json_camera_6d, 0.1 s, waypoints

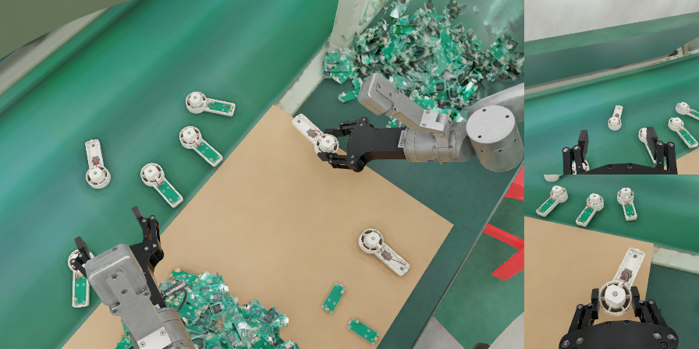R 117 -50 806, -78 -2 62, 30 -88 36, 38. L -191 75 607, -51 -67 54, 85 -48 22, 71. Camera 804, 0 -38 -92
{"right": {"position": [0.117, -0.050, 0.806], "rotation": [-0.542, -0.469, -0.697, 0.303, -0.883, 0.359], "gripper": 0.038}, "left": {"position": [-0.191, 0.075, 0.607], "rotation": [-0.114, -0.569, -0.814, 0.851, -0.479, 0.216], "gripper": 0.071}}

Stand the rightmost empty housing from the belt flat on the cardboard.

{"right": {"position": [0.137, -0.023, 0.795], "rotation": [-0.560, -0.424, -0.712, 0.212, -0.904, 0.372], "gripper": 0.028}, "left": {"position": [-0.191, 0.075, 0.607], "rotation": [-0.114, -0.569, -0.814, 0.851, -0.479, 0.216], "gripper": 0.071}}
